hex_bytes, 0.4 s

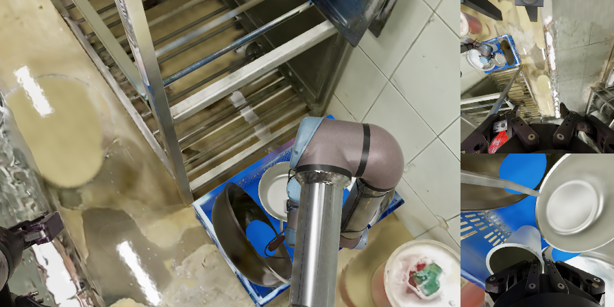R 309 1555 379, 38 92 -2, 0 2 100, 8. L -318 698 152, -16 87 47, -95 0 -33, 87. Camera 1682, 0 93 36, 100 0 0

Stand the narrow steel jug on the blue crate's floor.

8067FB76780A7F27FEA75800800800800800800010
